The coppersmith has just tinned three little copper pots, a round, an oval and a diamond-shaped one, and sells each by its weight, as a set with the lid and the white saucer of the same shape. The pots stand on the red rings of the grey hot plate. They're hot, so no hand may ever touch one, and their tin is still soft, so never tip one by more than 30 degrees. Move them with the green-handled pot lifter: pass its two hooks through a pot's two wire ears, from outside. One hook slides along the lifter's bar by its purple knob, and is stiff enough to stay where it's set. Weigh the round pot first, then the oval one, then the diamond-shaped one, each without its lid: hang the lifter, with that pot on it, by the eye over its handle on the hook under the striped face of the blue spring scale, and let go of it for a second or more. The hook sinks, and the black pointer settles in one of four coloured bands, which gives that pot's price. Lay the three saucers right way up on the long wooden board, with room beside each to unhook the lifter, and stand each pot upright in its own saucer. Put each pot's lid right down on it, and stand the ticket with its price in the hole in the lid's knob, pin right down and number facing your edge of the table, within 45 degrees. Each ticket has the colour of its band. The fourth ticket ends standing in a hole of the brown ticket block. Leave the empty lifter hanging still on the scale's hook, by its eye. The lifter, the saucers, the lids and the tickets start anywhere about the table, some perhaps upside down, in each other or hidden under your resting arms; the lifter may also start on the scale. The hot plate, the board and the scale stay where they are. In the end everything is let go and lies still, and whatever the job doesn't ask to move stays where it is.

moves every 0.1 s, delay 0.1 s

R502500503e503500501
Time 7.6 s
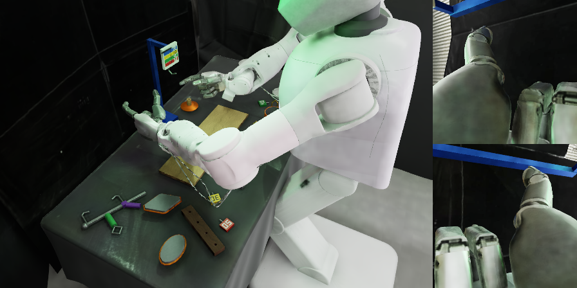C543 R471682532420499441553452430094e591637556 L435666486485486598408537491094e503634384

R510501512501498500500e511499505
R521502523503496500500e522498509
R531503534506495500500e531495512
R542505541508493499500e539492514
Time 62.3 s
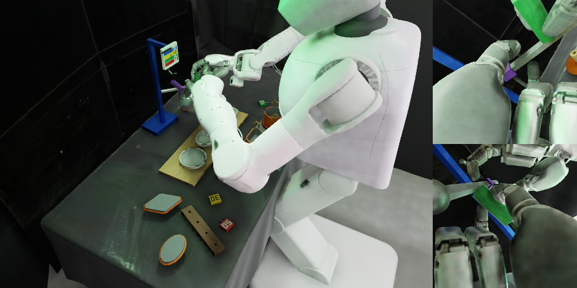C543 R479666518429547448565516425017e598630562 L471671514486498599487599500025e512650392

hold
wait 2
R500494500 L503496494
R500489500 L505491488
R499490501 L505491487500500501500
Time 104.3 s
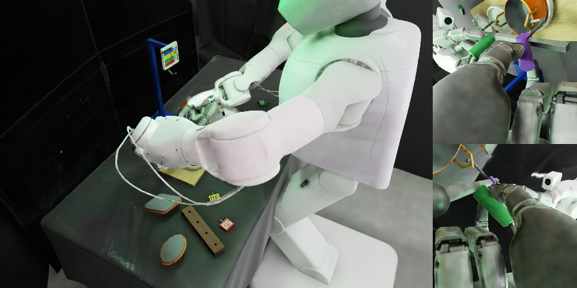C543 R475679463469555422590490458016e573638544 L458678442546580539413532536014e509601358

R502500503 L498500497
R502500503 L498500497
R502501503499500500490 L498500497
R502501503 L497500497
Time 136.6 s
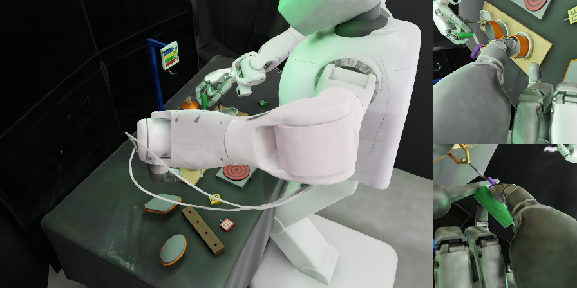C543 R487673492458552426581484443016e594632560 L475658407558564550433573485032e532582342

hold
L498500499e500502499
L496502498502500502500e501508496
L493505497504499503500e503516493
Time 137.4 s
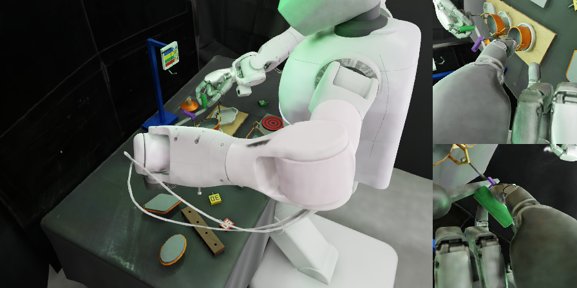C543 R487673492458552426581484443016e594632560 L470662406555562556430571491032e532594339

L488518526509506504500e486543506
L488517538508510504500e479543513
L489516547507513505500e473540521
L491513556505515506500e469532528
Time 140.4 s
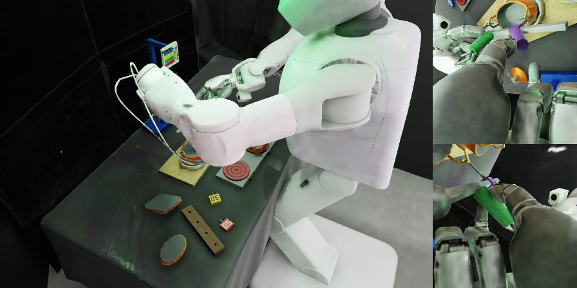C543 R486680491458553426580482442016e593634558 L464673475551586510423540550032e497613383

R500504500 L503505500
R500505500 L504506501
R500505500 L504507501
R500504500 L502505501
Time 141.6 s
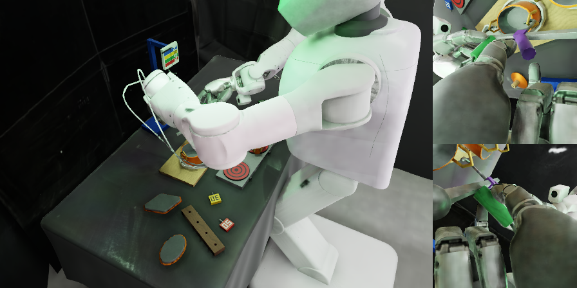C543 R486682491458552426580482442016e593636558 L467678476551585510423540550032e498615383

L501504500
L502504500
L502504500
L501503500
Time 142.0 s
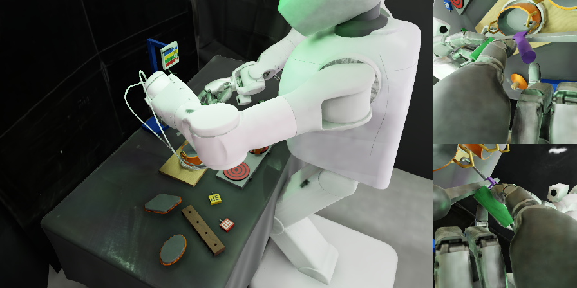C543 R487683491458552426580482442016e593636558 L468679476551585510423540550032e498616383

L501503500
L501503500
L501503500
L501504500
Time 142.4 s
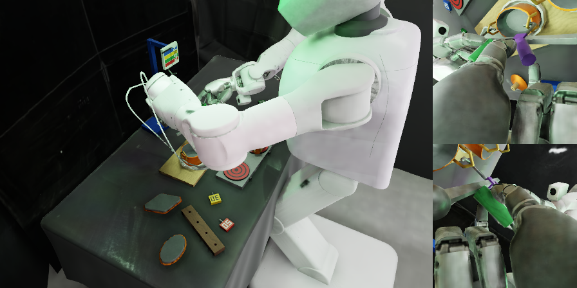C543 R487683491458552426580482442016e593636558 L468680476551585510423540550032e498616383

L501504499
L501502499500500501467
L500501500500500501467
L499501500500500500491
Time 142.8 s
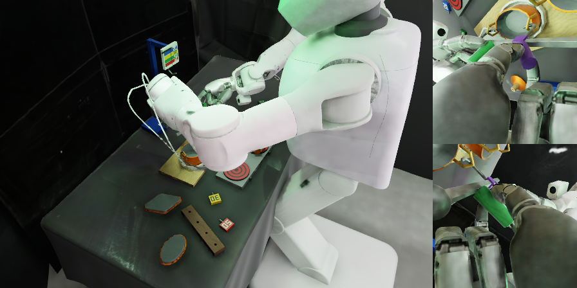C543 R486683491458553426580482442016e593636558 L469681476551586510423540550013e498617382

L500501499500500500491
L500501499500500500491
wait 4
R502500502 L498500498
R504500503 L496500496
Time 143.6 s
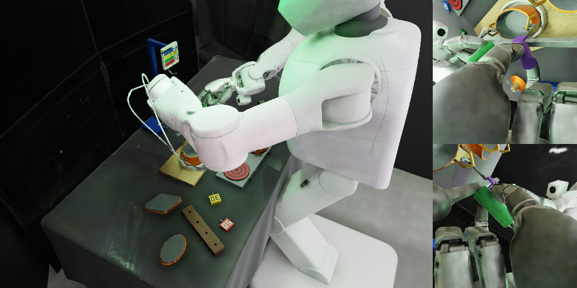C543 R487683492458553426580482442016e593636558 L469681476551585510423540550013e498617382

R503500502 L497500497
R503500503 L497499498
R503500503 L496499497
R503500503 L496500497
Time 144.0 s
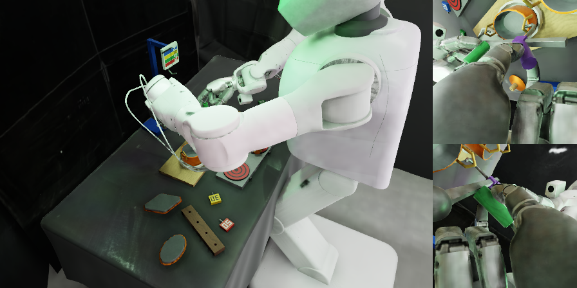C543 R488683493458553426580482442016e594635558 L468681475551586510423540550013e498617382

R504500503 L497500497
R503500502 L498499498
R502500501 L498499498
R502500502 L497499498
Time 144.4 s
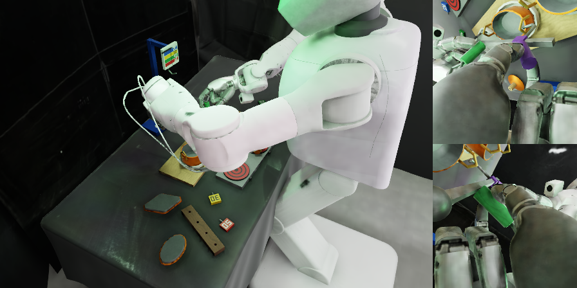C543 R489683494458553426580482442016e596635559 L466681474551585510423540550013e498617382

R503500502 L497500498
R503501502 L498500498
R503501502 L497499497
R503500502 L497499497
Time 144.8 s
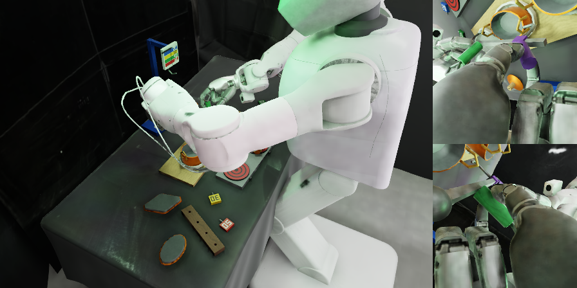C543 R490683495458553426580482442016e597634559 L465681473551586510423540550013e498616382

R502500502 L497499498
R502500502499501500490 L497499498
R503501502 L498500498
R503501503 L497500498
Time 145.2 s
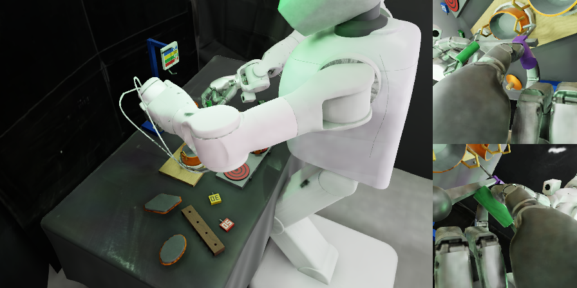C543 R491683496457552426579482442016e598634560 L464681472551585510423540550013e498616381

R502500502 L498499499
hold
hold
hold
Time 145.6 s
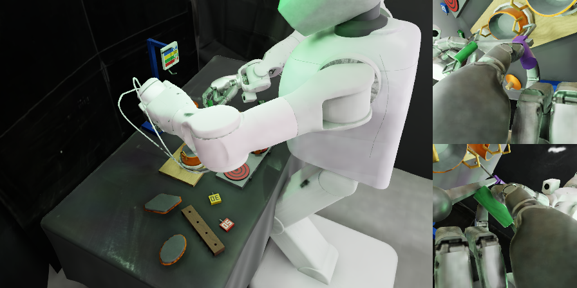C543 R492683496457552426579482442016e599634560 L464681472551585510423540550013e498616381

hold
R499501500499499501490 L500499499499499501491
R499502500499498502490 L500499499498499502491
R500495500 L500493499
R500488500 L500487500
R500486500 L501485500
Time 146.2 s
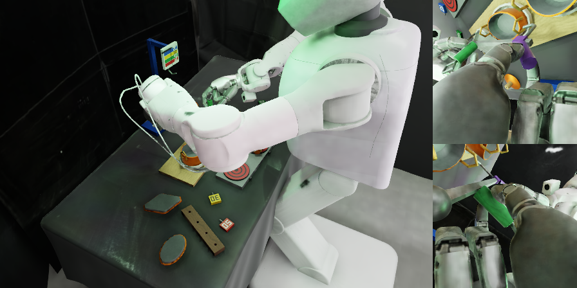C543 R492681496457551425580483443016e599634560 L464679471549586509422539549013e498615380

R500486500 L501485499500499500491
R502488500499497498490 L504488498499497499491
R504491500498496497490 L508492497498496497491
R506493500498495497490 L510494495498495497491
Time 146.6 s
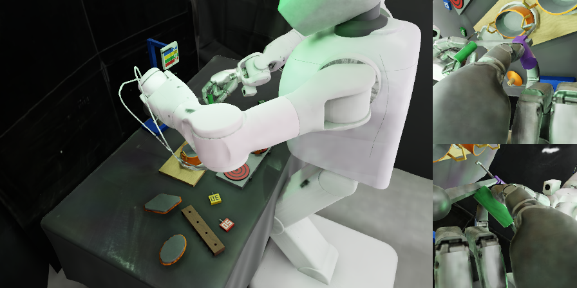C543 R492676496460551424581481445016e600631562 L465674471550586509421541546013e499613379

R507493500498494497490 L511495495499495497491
R506493500498495497490 L511495495499495496491
R506494499498495496490 L511496494498495496491
R506494499498495496490 L511496494498495496491
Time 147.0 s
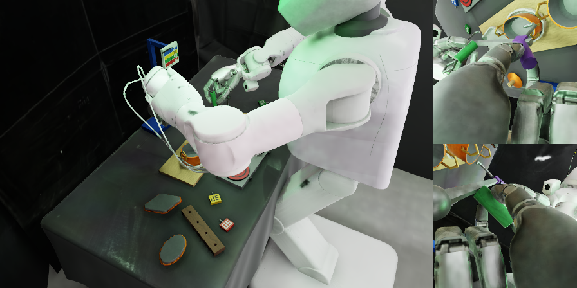C543 R495673496469550419584474452016e602629563 L470672468555583511421547539013e500612375

R506494499498495497490 L511495495498495497491e502488493
R506494500498495497490 L512495495498495497491e502486493
R506494500498495497490 L511495495498495497491
R506496499498495497490 L511498494498495496491
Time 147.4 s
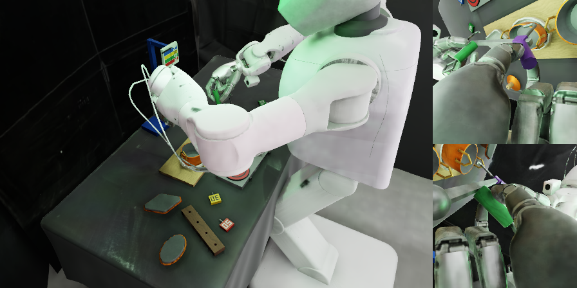C543 R498671495478550416586468459016e602626564 L475670466558580513421552532013e501609372

R506498499498495497490 L512500494498495496491
R506500499498495497490 L512502495498495497491e502487495
R506501499498495496490 L512503495498495497491e502485496
R505501499498495497490 L511502495499495497491
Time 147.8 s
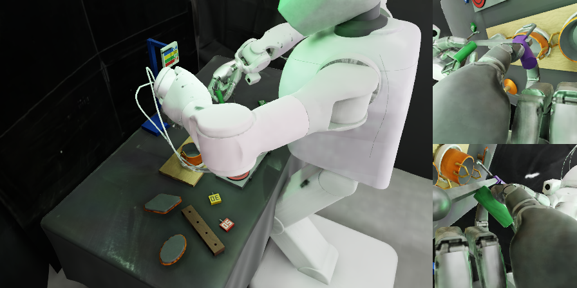C543 R501671495487548413586463466016e603625564 L480670463561577515422557524013e502606369

R506502499498495497490 L511503494498495496491
R506503499498495496490 L512503494498495496491
R506502499498495497490 L512503495498495497491
R506502499498495497490 L512503495498495496491
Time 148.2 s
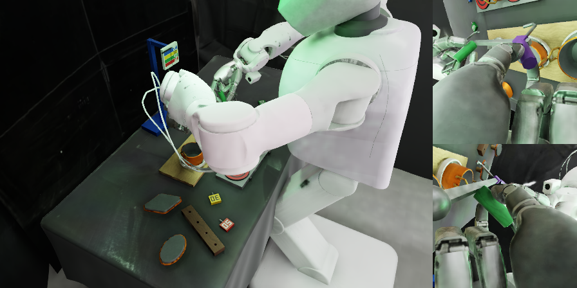C543 R504672494496547412586457474016e602625564 L485672461564574519423562517013e503602367

R505502499498495497490 L512502495498496496491
R505503498498495497490 L512503495498496497491
R506503498498495496490 L513503495498495497491
R506502498498495496490 L513502496498495496491
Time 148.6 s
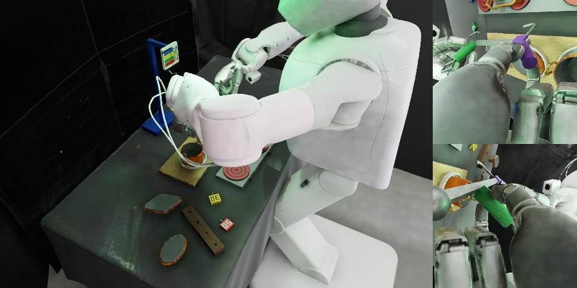C543 R507673493505544411586452481016e601625564 L490673459567572521426566509012e503597367

R506502499498495497490 L512502496499496496491
R506502499498495497490 L513502495499496497491
R506502498497495497490 L513503495498495497491e502486501
R506502498497496497490 L513502496498495496491e501487502
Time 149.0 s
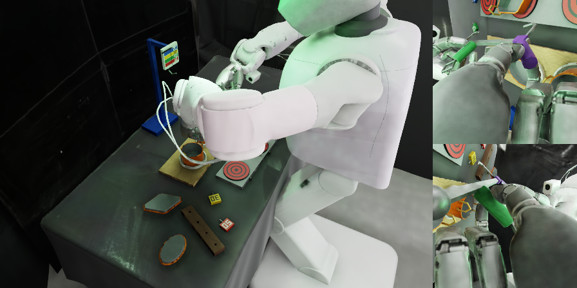C543 R509674493514542410584447489016e600625564 L495674457569568525429570503012e504593366

R506502498498496497490 L513502496498496496491
R506503498498495497490 L513503496498496497492
R506503498498495496490 L513503495498495497492
R506502498498495496490 L513502495498495496492
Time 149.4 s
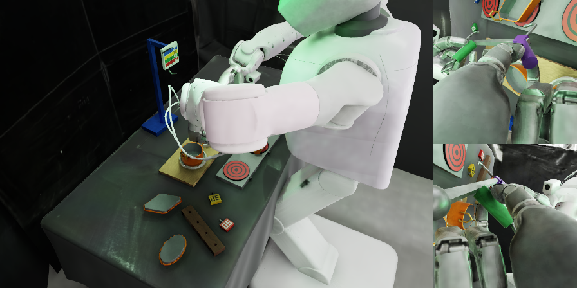C543 R512676492523538411582442496016e598626563 L500676455570566528433574496012e505589366

R506502498498496497490 L513502496498496496492
R506502498497496497490 L513502496498496497492e501488504
R505502498497496497490 L513502496499496497492e501487504
R503501498498497498490 L509501498499498498492
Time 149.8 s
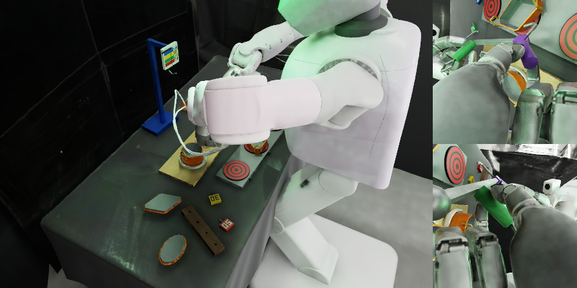C543 R515677491530535411579438503016e597626563 L505677453571563531437577490012e506586367

R503501498499497498490 L508501498499498498492
R504501498499497498490 L509501498499497497492
R504501499498497498490 L509501498499497497492e500485510
R504501499498497498490 L509501498499497498492e500480514
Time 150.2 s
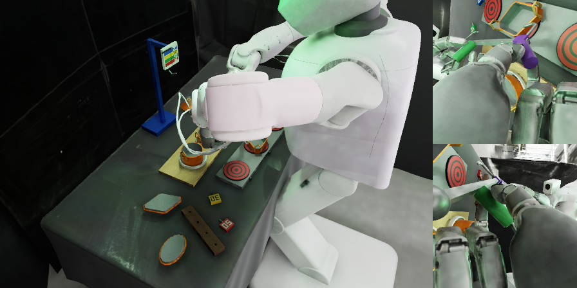C543 R517678490535533412576436507016e595626562 L509677452572561533440579486012e506584367

R503501498498498498490 L508500498499498498492
R503501499 L507501498499498498492
R502501499499498499490 L507501499e500487511
R501500499 L506500499499499499492e500483515
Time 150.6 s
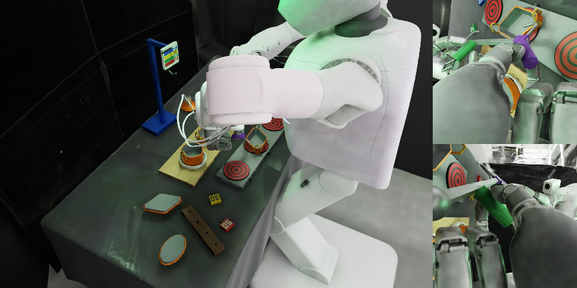C543 R518679490539530413574434510016e595627562 L511678451572559535443580483012e507579370

R501500499499499499490 L505500498499499499492
R502500500498499499490 L505500499499499498492
R502500500499499499490 L505500499e500487514
R502501499499498499490 L506501499499499498492e501483518
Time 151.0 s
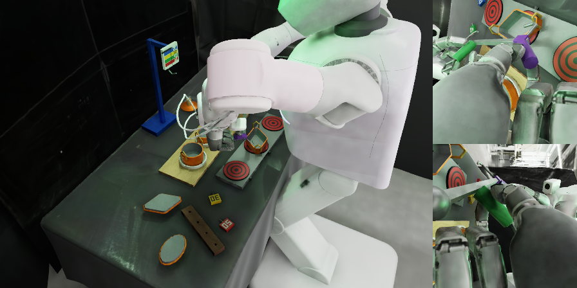C543 R519679489541529414573433512016e594627562 L513678451573559536444581481012e507575374

L505501499
R501500499 L505501499500499499492
R502500499499499499490 L505500499500498499492e502489511
L504500499e502486516
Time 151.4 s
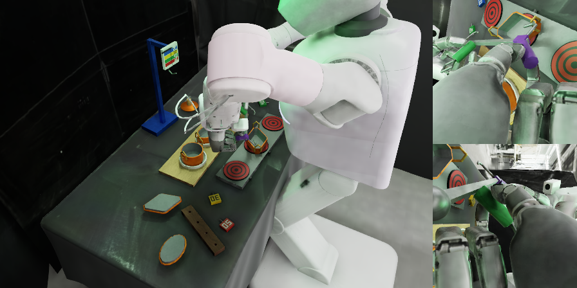C543 R520679489543528414572432514016e593627561 L515678450573558537446581480012e507571378

R500500500499499499490 L504500499
R501500500 L505500499499499499492
R501500499499499499490 L505501499
R501500499 L505501499499499498492e501494509
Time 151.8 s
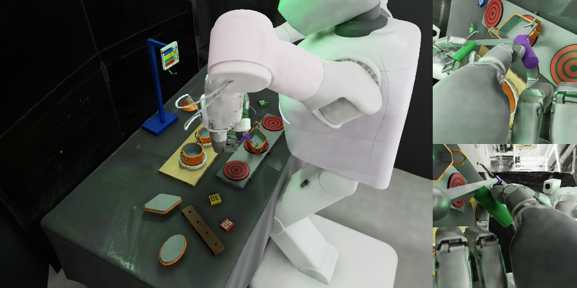C543 R520680489545527415571431515016e593627561 L516678450573558538446582479012e508568382

R501500499499499499490 L505500499e501493510
R501500500 L504500499
L503500499
L502500500
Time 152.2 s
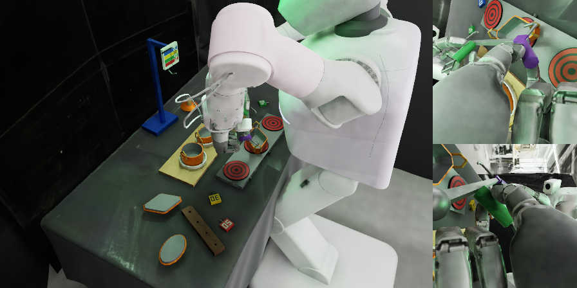C543 R521680488546526415570430516016e592628561 L517678450573557538447582478011e508566384

L502500500
L502500499
L502500499
hold
hold
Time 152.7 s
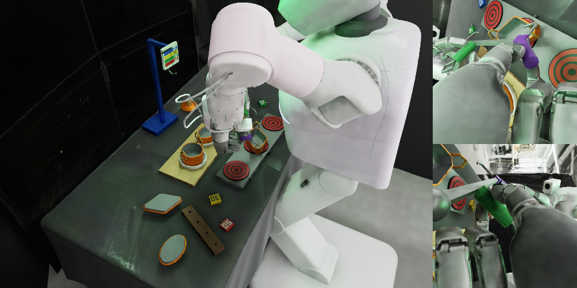C543 R521680488546526415570430516016e592628561 L517678450573557538448582478011e508566384

hold
R500501497 L501502497500499499492
R500503494500499500490 L501504494
R500506494 L501507494
R500507495 L501508495
R500509498 L501509498
